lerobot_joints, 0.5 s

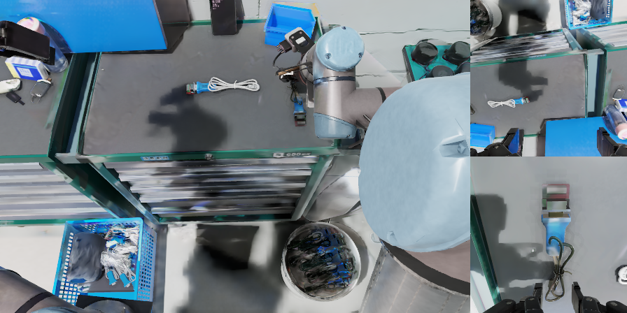R joints 96 -62 112 -170 -86 2, 650 -82 59, 49 11 -86, -11 99 7, 36. L joints 71 -127 113 -103 -82 -14, 374 353 417, 48 -2 -88, 3 100 -1, 88. Camera 77 13 751, 43 7 -90, 9 -100 -4
{"right_j1.pos": 95.8, "right_j2.pos": -61.6, "right_j3.pos": 112.3, "right_j4.pos": -170.1, "right_j5.pos": -86.2, "right_j6.pos": 2.0, "right_grip.pos": 41, "left_j1.pos": 71.3, "left_j2.pos": -126.6, "left_j3.pos": 112.8, "left_j4.pos": -103.4, "left_j5.pos": -82.4, "left_j6.pos": -14.3, "left_grip.pos": 100}

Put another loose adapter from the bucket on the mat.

{"right_j1.pos": 92.1, "right_j2.pos": -67.0, "right_j3.pos": 116.7, "right_j4.pos": -164.1, "right_j5.pos": -86.3, "right_j6.pos": -10.9, "right_grip.pos": 41, "left_j1.pos": 71.3, "left_j2.pos": -126.6, "left_j3.pos": 112.8, "left_j4.pos": -103.4, "left_j5.pos": -82.4, "left_j6.pos": -14.3, "left_grip.pos": 100}
